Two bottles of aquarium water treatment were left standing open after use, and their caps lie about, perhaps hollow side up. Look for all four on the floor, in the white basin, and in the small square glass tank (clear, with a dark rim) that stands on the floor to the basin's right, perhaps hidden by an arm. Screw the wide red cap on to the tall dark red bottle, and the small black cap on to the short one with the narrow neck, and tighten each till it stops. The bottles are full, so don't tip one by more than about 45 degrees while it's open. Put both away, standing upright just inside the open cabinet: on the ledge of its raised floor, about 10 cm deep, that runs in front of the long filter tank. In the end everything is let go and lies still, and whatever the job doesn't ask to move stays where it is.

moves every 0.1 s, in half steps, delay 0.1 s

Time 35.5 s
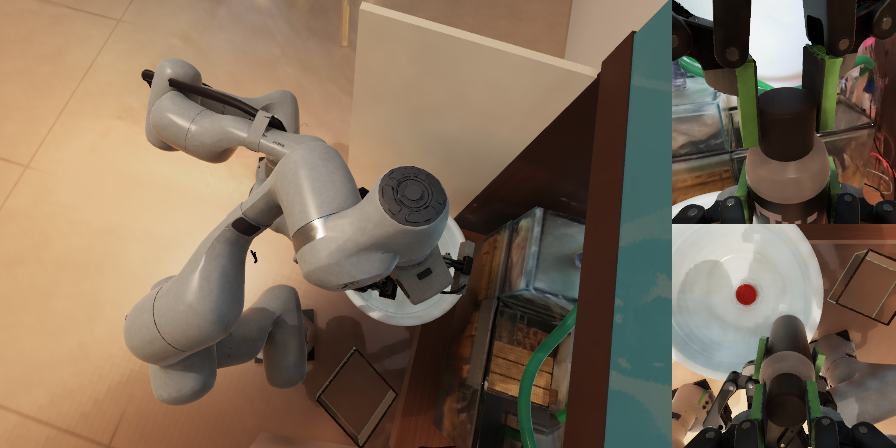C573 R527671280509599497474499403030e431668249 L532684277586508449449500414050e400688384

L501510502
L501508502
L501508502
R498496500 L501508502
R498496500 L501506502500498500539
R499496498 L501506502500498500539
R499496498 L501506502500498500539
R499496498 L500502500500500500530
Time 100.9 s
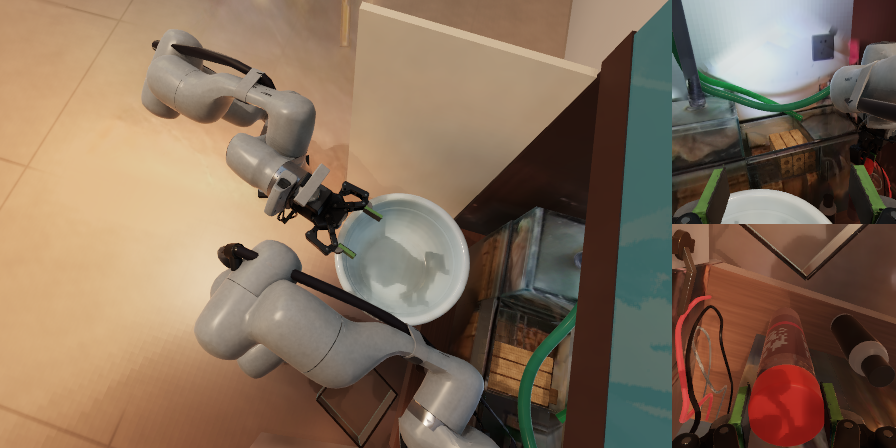C573 R562749199502600500495500600053e462662266 L519671295582502443443502418088e395691411

R496498499
R496498499
hold
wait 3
R500504500499500504490
R500510498
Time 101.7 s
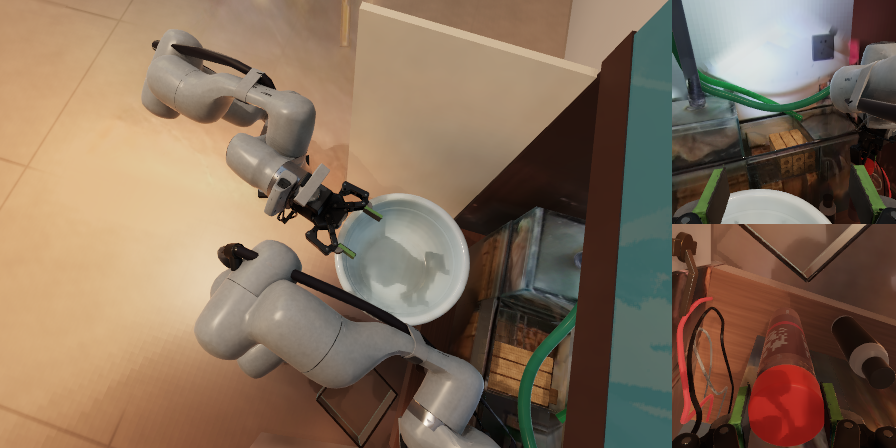C573 R561749199501600500495500600053e462662266 L519671295582502443443502418088e395691411

R505514497500500508490
R509520496502500509490
R512522495502500509490
R512526493503500505490
R512526493
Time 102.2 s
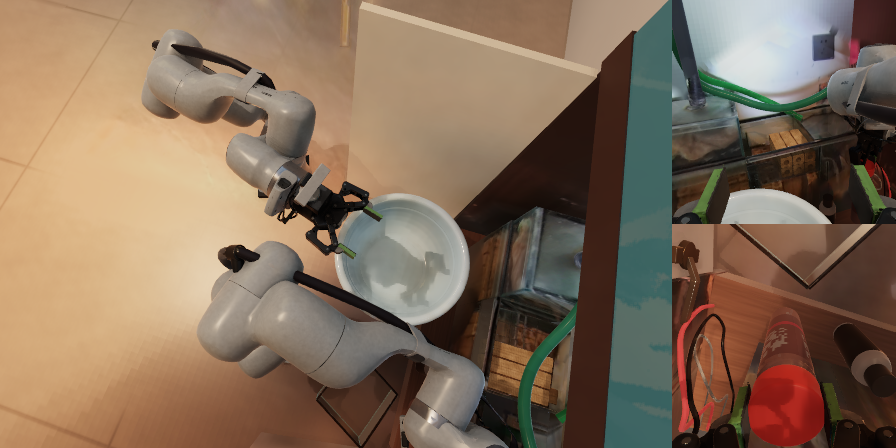C573 R561750199497600498495501600053e463662265 L519671295582503443443501418088e395691411

R510524494
R510524494
R512526495
R512526495
R510528492
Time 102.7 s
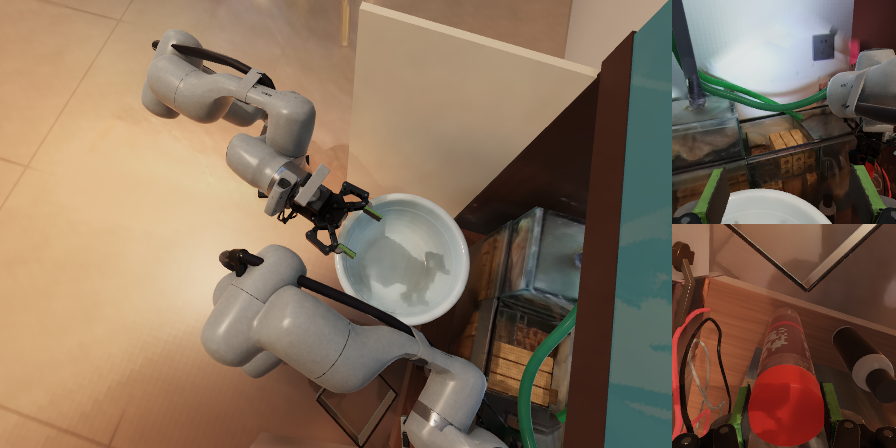C573 R561753199495600500495500600053e465661263 L519671295582503443443501418088e395691411

R508532494
R508532494
R505534495
R505534495
R505532495
